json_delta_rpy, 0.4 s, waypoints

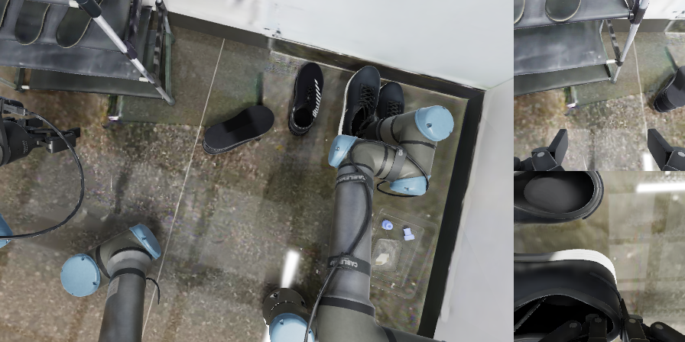R 597 -351 161, -2 25 -97, -100 4 3, 14. L 374 359 422, 47 -2 -88, 1 -100 3, 88. Camera 336 -112 1079, 9 3 -100, 27 -96 0

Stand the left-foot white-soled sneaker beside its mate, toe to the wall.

{"right": {"position": {"x": 3.5, "y": -0.2, "z": -27.7}, "rotation": {"roll": 0.0, "pitch": 0.1, "yaw": -0.1}, "grip": 0.00}}
